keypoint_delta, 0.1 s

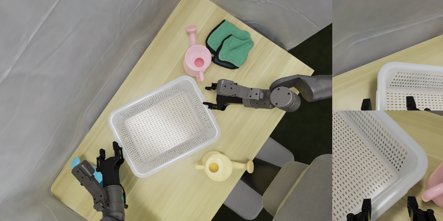R 142 891 94, -73 67 11, 16 1 99, 45. L -181 822 -80, -20 63 75, 83 -30 47, 45. Camera 1042, 0 100 5, 100 0 0

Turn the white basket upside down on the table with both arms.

R494501492494498515515506518 L494511511514502500506506498
